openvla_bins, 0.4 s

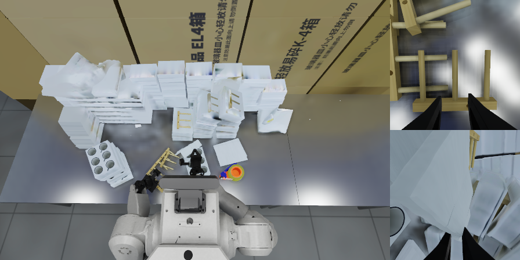R 1 136 1373, -7 -71 70, 8 -70 -71, 11. L -260 339 1403, 32 5 95, 75 59 -28, 29. Camera 1501, -1 -41 -91

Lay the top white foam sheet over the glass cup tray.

153 158 141 122 135 126 0 128 128 128 128 128 128 86
